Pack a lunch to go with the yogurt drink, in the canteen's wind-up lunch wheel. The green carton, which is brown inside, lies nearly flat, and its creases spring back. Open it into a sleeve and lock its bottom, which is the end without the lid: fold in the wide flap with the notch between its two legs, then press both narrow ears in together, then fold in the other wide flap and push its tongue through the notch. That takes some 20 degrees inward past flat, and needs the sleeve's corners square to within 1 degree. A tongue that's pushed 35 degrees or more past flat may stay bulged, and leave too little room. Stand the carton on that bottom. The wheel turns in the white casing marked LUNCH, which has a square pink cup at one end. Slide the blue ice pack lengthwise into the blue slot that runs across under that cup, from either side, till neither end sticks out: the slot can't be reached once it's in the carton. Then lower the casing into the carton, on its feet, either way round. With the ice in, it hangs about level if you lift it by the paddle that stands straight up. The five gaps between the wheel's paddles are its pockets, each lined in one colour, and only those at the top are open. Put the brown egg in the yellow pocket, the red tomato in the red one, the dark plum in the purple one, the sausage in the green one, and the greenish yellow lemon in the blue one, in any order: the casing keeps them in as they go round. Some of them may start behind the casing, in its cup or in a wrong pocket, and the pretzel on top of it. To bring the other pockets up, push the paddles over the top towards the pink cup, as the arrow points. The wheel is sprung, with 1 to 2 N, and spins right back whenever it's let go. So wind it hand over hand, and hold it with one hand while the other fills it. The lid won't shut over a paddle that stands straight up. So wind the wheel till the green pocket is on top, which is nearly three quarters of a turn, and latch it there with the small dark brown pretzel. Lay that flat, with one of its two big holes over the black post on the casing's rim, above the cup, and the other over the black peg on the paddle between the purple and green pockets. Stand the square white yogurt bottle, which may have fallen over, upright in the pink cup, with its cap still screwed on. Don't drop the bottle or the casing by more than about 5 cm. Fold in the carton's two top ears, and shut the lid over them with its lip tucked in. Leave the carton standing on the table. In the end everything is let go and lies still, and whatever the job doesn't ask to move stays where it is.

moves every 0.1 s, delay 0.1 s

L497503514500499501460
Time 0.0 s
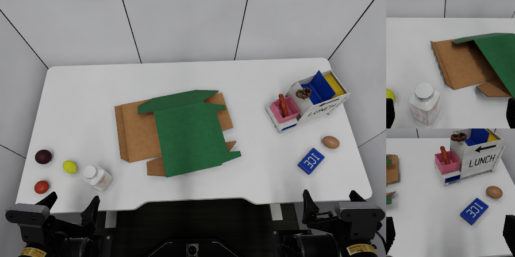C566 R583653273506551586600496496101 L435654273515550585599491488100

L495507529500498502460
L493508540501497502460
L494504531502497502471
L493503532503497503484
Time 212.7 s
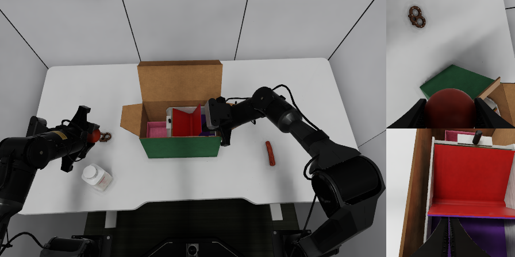C566 R512678327434575504495491599000 L440655315518583552536445575040

L545503514490503490490
L535503510492502492490
L536505510491501493490
L539506511490500493490
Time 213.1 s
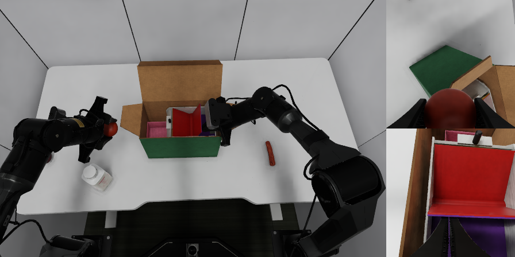C566 R512678327434575504495491599000 L452655319525586545533449579040

L545507513489500492490
L535507509491500494490
L535507509491500494490
L539507510491500494490
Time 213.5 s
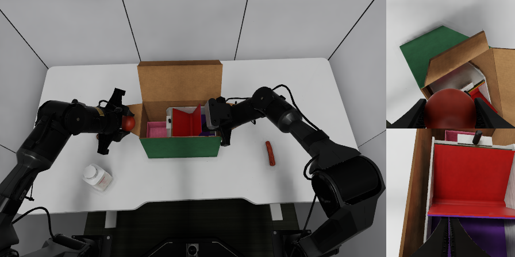C566 R512678327434575504495491599000 L463657323530588537529455584040

L545508512490499493490
L536507508491499495490
L536507508491498495490
L539507509491498495490
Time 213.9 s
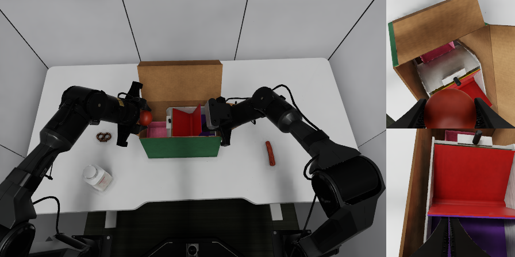C566 R512678327434575504495491599000 L474658327534589530525461589040

L545508511490497494490
L536508507492498495490
L536510506492498495490
L539512507491497495490
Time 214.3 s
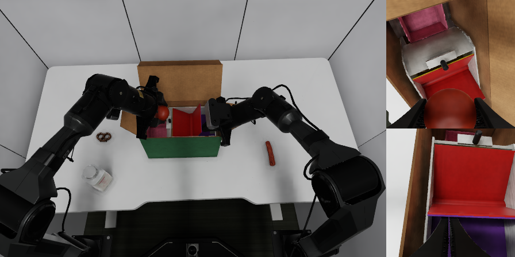C566 R512678327434575504495491599000 L485660331538589524520467592040

L544513510489496495490
L534512506491497496490
L525522502489497498490
L520533500487496500490
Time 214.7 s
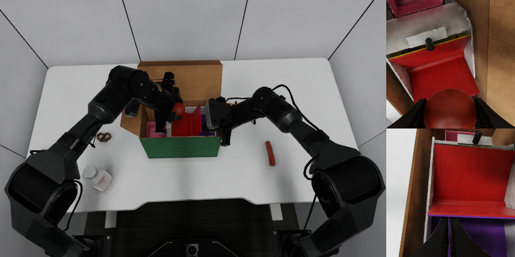C566 R512678327434575504495491599000 L495663335540590518514474596040

L516530499488497500490
L514532497491499501490
L512533496493502501490
L511533497495502500490
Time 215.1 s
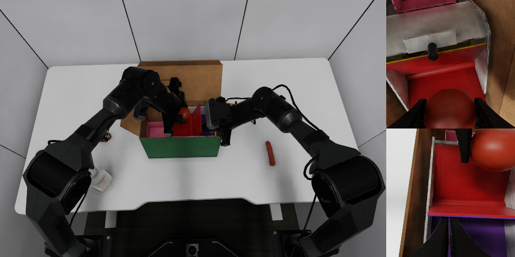C566 R512678327434575504495491599000 L498673335538592510511485598040

L510534497497502500490
L509524497499502499514
L508515498500502499514
L507508498500502499510
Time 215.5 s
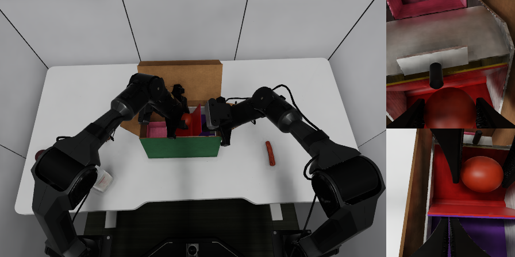C566 R512678327434575504495491599000 L499680335538592508511487599052

L506507497
L506507497
L506507497
L506507497
L506507497
L505507497
L502485497501501499500
L499464496502500498500
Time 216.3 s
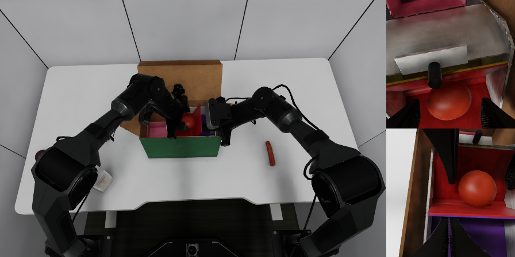C566 R512678327434575504495491599000 L499679336538592508511486598053

L497462499508504497500
L494469500512509498500
L492484504515514499500
L491494507517516499500
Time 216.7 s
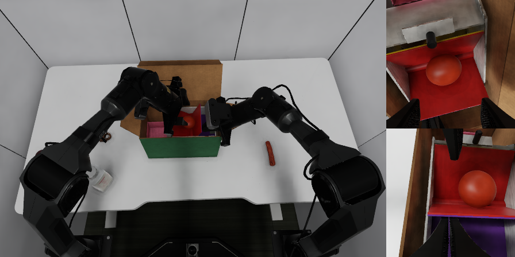C566 R512678327434575504495491599000 L498667335542590515518476596053

L491497509518517499500
L493496509519517498500
L494494509519517497460
L495494509519517497460
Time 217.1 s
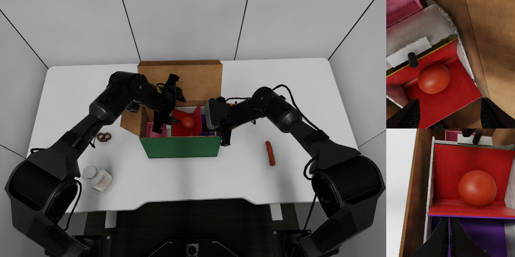C566 R512678327434575504495491599000 L494666338546586523534459584039

L496496510519517498460
L497498510519517498479
L500503509518516498500
L502506507516515497500
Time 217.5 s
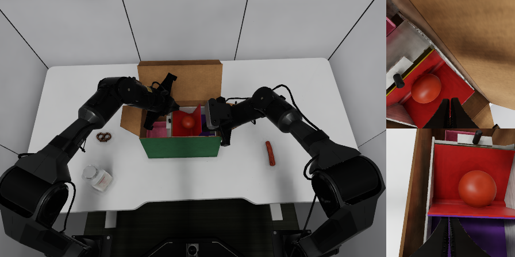C566 R512678327434575504495491599000 L492666340553579530548443567000

L503506505513512498500
L504506504512511498500
L505506504513510498500
L505507504513510498500
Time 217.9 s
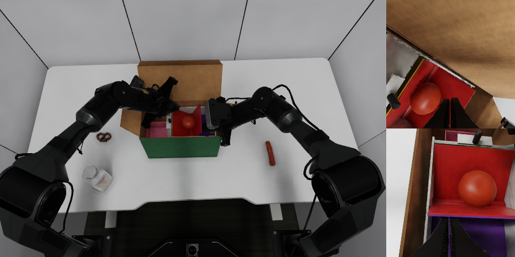C566 R512678327434575504495491599000 L493668341559574532555434551000

L503504504510507498500
L502501503506503499500
L501501502
L500502502
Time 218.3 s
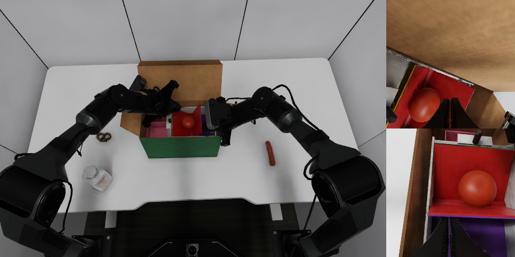C566 R512678327434575504495491599000 L494669342562571533557430543000

L500502501
hold
hold
hold
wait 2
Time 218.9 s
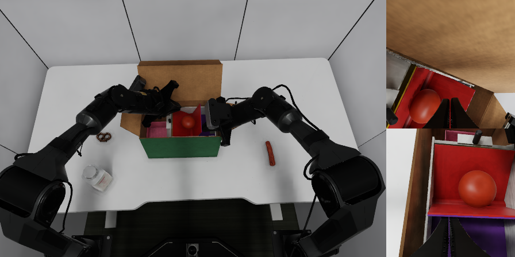C566 R512678327434575504495491599000 L494669342562571534557430543000

hold
hold
hold
hold
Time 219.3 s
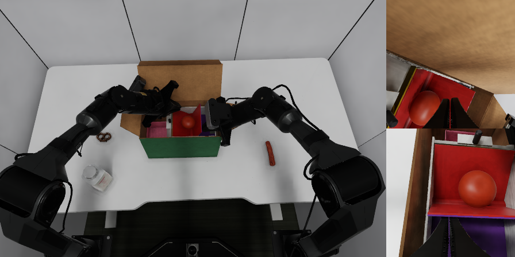C566 R512678327434575504495491599000 L494669342562571534557429543000

R493497499500506500500
R486494499500512500500
R481493500500513500500
R476491501501509501500
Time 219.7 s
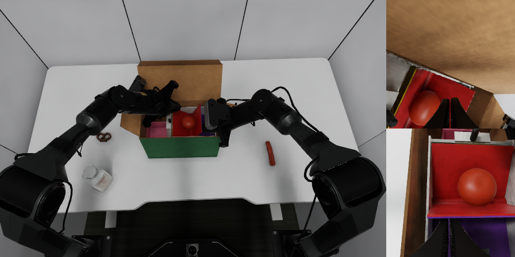C566 R511679326436577507504494600000 L494669342562571534557429543000

R475488502503505502500
R472486503504503503500
R470487503503502505500 L510501501
R469487503503502507500 L520502501
